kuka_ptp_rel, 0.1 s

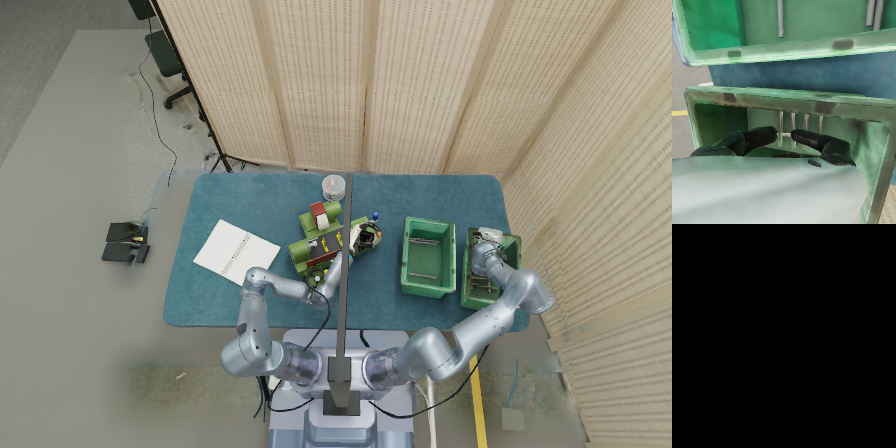R joints 40 -45 25 -92 38 34 -89, 416 -476 184, -29 5 -96, 94 -17 -29, 14, tips 0 106 102, -20 122 130, -26 79 87, -42 75 79, -59 69 78. L joints -65 -111 -32 -90 28 67 -14, 447 -121 235, 16 -99 0, 99 16 0, 22, tips 1 94 114, 21 119 144, 30 69 105, 44 68 91, 58 62 77. Camera -152 -7 1407, 48 3 -88, 3 -100 -2

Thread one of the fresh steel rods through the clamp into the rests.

R: PTP_REL {A1 -0.78, A2 -0.33, A3 -0.58, A4 2.81, A5 0.38, A6 -2.67, A7 -0.63}
R: GRIP(21.4)
L: GRIP(0.0)
